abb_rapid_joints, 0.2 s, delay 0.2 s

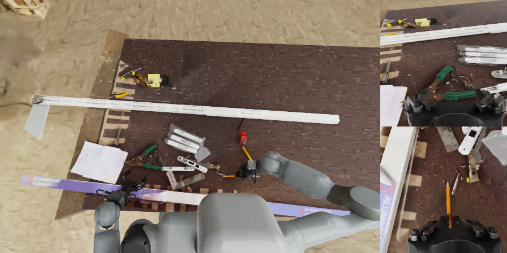R joints 54 18 -118 118 32 -20 -42, 311 -219 49, -3 34 -94, 100 8 0, 7. L joints 116 -69 -71 -137 -23 34 32, 294 323 142, 77 -23 -59, -28 -96 1, 89. Camera 59 59 1277, 41 0 -91, 2 -100 1
T_ROB_R: MoveAbsJ [54.3,17.6,-118.3,117.7,32.3,-20.2,-42.1], vmax, fine, tool0;
T_ROB_R: g_MoveTo 7.3;
T_ROB_L: MoveAbsJ [116.4,-69.2,-71.4,-136.5,-23.3,34.1,32.0], vmax, fine, tool0;
T_ROB_L: g_MoveTo 89.4;

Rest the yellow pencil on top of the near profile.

T_ROB_R: MoveAbsJ [53.3,24.4,-117.1,120.1,40.5,-20.7,-34.1], vmax, fine, tool0;
T_ROB_R: g_MoveTo 2.5;
